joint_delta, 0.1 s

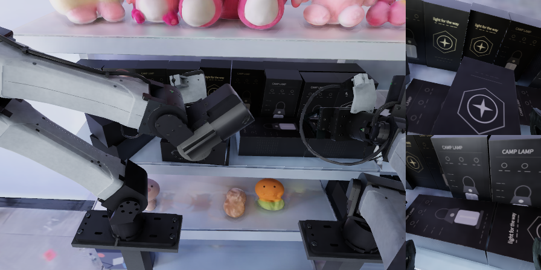R joints -20 20 14 -21 -38 -9, 228 -201 159, 87 34 -37, 31 -94 -14, 97. L joints -77 50 26 -31 -70 -66, 194 95 183, 96 2 -28, 8 -97 22, 98. Camera -315 60 499, 80 4 -59, 6 -100 0

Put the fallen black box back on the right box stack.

R500500500500500500501 L454583522538464465501
